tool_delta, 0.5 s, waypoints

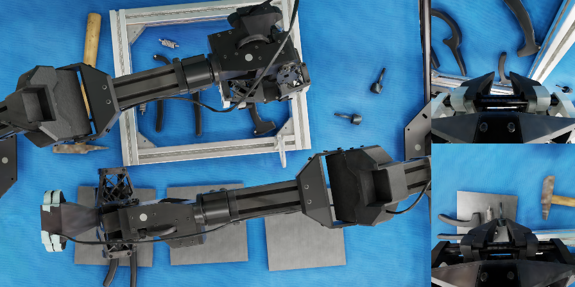R -198 794 -100, -42 91 -4, -7 1 100, 18. L 82 792 103, -8 98 -19, 97 11 20, 33. Camera 836, 1 100 3, 100 -1 0

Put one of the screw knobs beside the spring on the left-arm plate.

R492500512499499500516 L501500500500500500499
